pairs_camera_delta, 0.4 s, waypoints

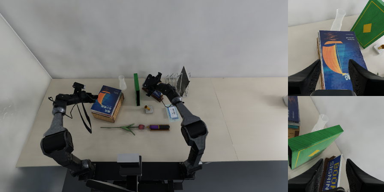R 28 -92 994, -48 -27 83, 48 -88 -1, 41. L -331 -2 969, 45 -14 88, 87 27 -40, 51. Camera 1043, 1 -53 -85

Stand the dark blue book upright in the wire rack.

R: position x=-65 y=+4 z=-78 rotation rx=+23.3 ry=+1.5 rz=-10.1 grip=+1 | L: position x=-3 y=+0 z=+61 rotation rx=-12.8 ry=+0.2 rz=+0.7 grip=-1
